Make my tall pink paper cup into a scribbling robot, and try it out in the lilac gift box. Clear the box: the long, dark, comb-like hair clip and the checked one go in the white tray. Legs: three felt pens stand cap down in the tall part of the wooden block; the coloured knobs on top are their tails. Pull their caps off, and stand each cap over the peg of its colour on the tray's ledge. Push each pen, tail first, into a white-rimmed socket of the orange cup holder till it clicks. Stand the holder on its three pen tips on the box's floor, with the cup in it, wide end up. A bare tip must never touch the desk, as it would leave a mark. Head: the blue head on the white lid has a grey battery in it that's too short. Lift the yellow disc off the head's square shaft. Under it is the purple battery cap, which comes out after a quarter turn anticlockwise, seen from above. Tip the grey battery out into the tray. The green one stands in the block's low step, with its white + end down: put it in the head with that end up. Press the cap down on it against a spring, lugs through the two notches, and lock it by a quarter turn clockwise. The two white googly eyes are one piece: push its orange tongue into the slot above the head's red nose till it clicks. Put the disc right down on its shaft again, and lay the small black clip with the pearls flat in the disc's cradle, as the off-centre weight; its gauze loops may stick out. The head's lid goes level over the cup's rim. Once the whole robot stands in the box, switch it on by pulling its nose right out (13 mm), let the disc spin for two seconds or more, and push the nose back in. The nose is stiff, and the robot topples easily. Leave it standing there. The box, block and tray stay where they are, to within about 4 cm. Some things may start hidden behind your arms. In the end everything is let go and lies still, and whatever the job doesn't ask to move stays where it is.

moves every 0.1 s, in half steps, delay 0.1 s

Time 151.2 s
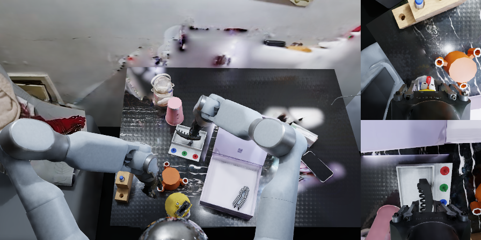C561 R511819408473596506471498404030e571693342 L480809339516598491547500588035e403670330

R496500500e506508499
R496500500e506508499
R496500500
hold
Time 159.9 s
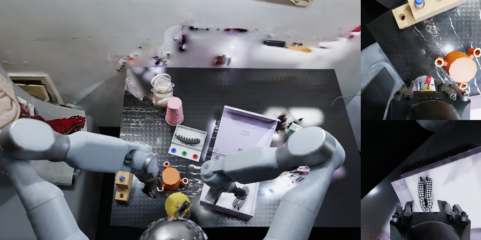C561 R562821343540592503426531559052e592687333 L480809339516598491547500588035e403670330

R520538498
R512522500
R510518501
R511518503
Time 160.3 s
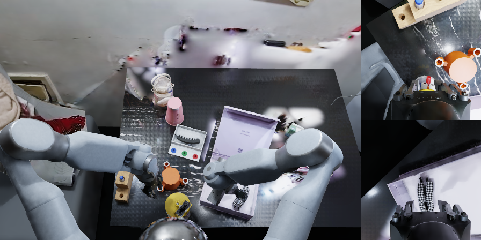C561 R565827343540592502426531560052e592691334 L480809339516598491547500588035e403670330

R512520500
R510516501
R508516502
R508516502
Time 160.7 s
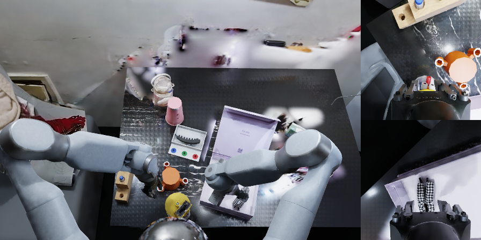C561 R566830343540592502426531560052e593693334 L480809339516598491547500588035e403670330

R510516501
R507512501
R505506502500500500460
R504502503500500500460
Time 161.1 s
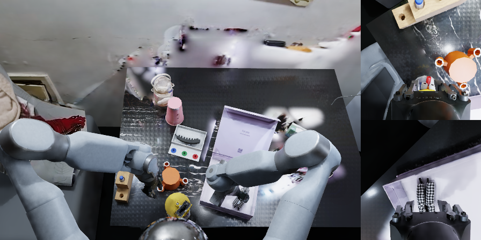C561 R567833343540592502426531560047e593694334 L480809339516598491547500588035e403670330

R504502503500500500460
R503502501502500499473
R503500501502500499473
R500502500500500500473
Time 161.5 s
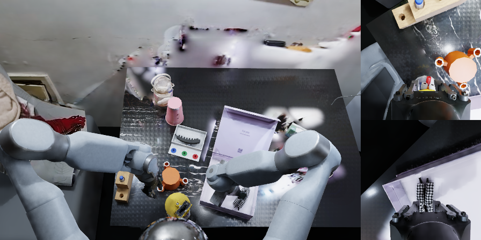C561 R567833343540591503426531560028e593694334 L480809339516598491547500588035e403670330

hold
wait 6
R500466500
R500434500
R499416503
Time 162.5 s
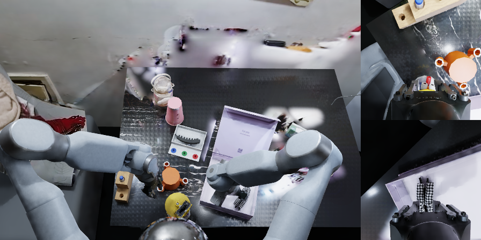C561 R568829343541591502426531560027e594692333 L480809339516598491547500588035e403670330

R498416501
R488414516500490500490
R476412531501478502490
R465420549503470501490
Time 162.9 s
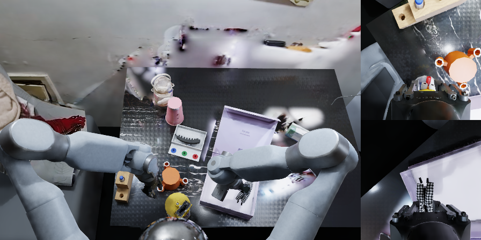C561 R565810346540592505422531554027e596678329 L480809339516598491547500588035e403670330

R461426558503464501490
R458436561502462499490
R459440563502462499490
R461450562503464501490
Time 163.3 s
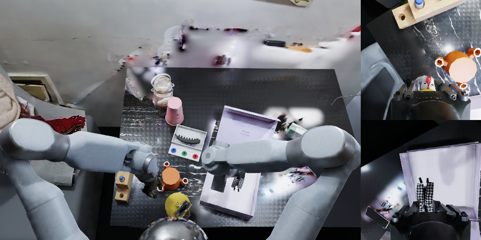C561 R558799356538592514411531534027e593669326 L480809339516598491547500588035e403670330

R463458561503466501490
R475474538502478499490e482476496
R473476542503476501490
R467476552500468500490
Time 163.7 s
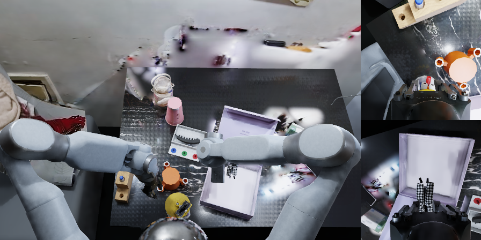C561 R551792365533592522406531514027e589664325 L480809339516598491547500588035e403670330

R480482538500480500490
R475486541503478501490
R466488550502468499490
R460490560502464499490
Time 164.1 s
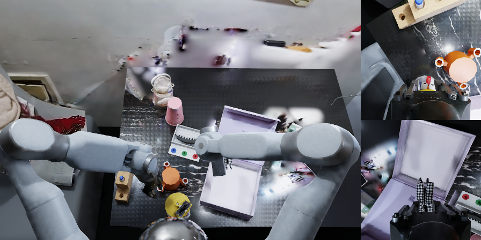C561 R546789374528592528405531495027e587663325 L480809339516598491547500588035e403670330

R458494561501464502490
R460506560501464502490e500524513
R460512560500464500490e501530518
R462522555498466501490
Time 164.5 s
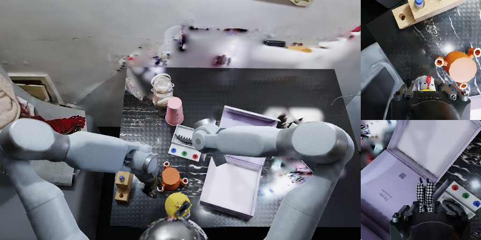C561 R537789386519592536410531469027e586665328 L480809339516598491547500588035e403670330

R461524558501466502490
R478518535500480500490
R479522532500480500490
R468530545500470500490
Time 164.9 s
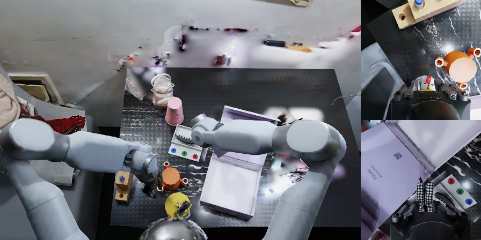C561 R530793395511592539419530450027e584670331 L480809339516598491547500588035e403670330

R477528533500480500490e474508514
R481530536500482500490e469506515
R477536545502474499490
R483536539500478500490
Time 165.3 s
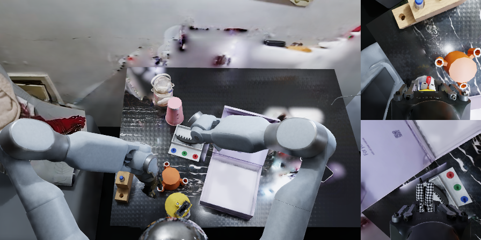C561 R523800404502591540431530434027e579674335 L480809339516598491547500588035e403670330

R482540535500478500490
R477544542502476499490
R479546537499478498490e466530521
R489526522499490498490
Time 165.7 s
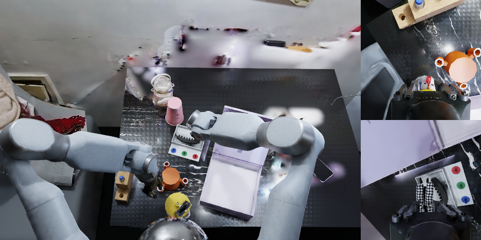C561 R519808410495592540442530424027e576679338 L480809339516598491547500588035e403670330

R494520522502492499490
R491524521501488502490
R493528517500490500490
R495522516502492499490
